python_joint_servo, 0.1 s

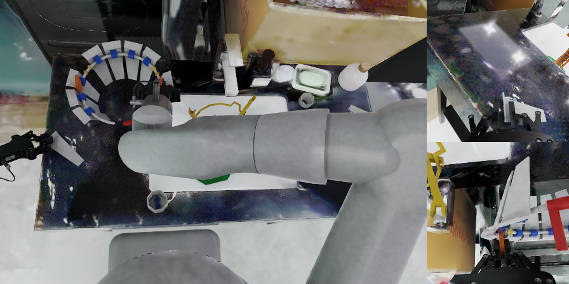R joints 131 8 -122 -106 -6 14 62, 476 17 232, 71 -4 -71, 6 100 0, 6. L joints -19 79 52 -86 -80 4 -43, 416 313 35, 53 -71 -46, -59 -70 40, 14. Camera 138 10 881, 30 -15 -94, -5 -99 15
right.servo_j([2.286, 0.145, -2.125, -1.856, -0.103, 0.250, 1.081])
right.gripper.move(0.006)
left.servo_j([-0.331, 1.383, 0.914, -1.498, -1.393, 0.067, -0.747])
left.gripper.move(0.014)

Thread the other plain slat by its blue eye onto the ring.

right.gripper.move(0.000)
left.servo_j([-0.339, 1.365, 0.912, -1.496, -1.384, 0.075, -0.734])
